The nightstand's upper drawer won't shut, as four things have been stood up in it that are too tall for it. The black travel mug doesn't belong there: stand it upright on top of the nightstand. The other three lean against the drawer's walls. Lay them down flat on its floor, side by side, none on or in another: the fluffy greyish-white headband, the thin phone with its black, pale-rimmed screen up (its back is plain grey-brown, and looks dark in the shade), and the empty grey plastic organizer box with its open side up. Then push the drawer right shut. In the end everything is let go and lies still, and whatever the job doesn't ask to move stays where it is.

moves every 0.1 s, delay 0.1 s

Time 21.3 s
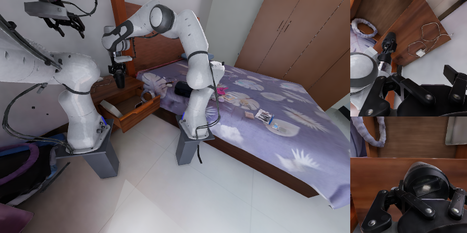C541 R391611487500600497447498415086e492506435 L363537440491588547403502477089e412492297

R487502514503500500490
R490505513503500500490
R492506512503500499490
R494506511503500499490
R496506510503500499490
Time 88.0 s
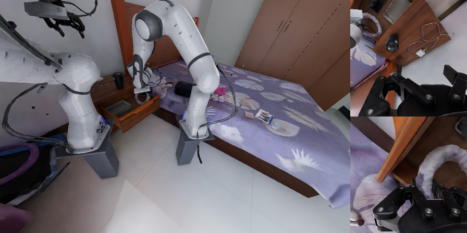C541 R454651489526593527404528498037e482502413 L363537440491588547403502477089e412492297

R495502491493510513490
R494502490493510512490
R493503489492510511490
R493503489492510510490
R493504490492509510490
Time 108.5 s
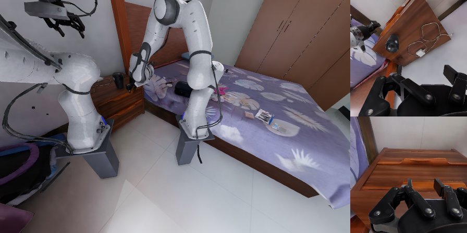C541 R418635478472595517447500415055e499493430 L363537440491588547403502477088e412492297

R519496488
R517496490
R516496491
R516495492
R516495492
R516495492
R516495492
R516495492
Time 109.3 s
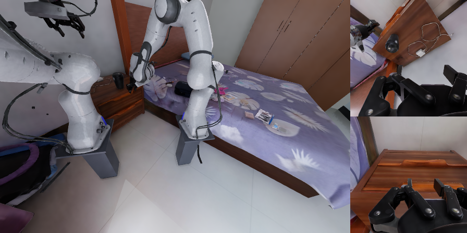C541 R419635477473595517447500415055e500491429 L363537440491588547403502477088e412492297

R515496492
R512497493
R508498495
R504500497
R502501498
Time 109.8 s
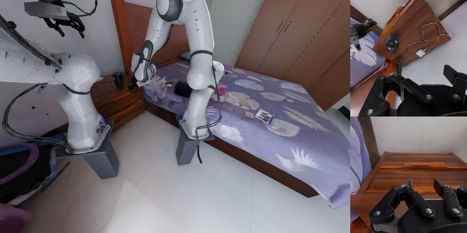C541 R423634476474595516447500415055e502490429 L363537440491588547403502477088e412492297

R501501499
hold
hold
hold
hold
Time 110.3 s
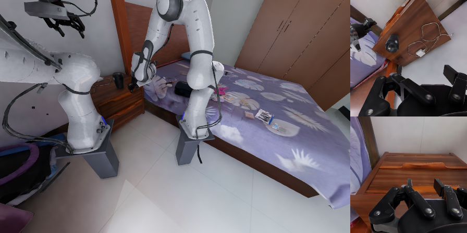C541 R423634475474595516447500415055e502489428 L363537440491588547403502477088e412492297

hold
hold
hold
hold
hold
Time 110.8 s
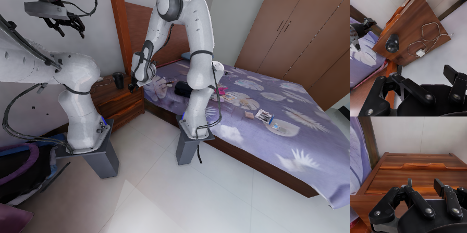C541 R423634475474595516447500415055e502489429 L363537440491588547403502477088e412492297

hold
hold
hold
hold
hold
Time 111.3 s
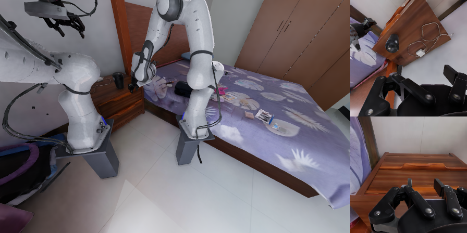C541 R423634475474595516447500415055e502489429 L363537440491588547403502477088e412492297

done
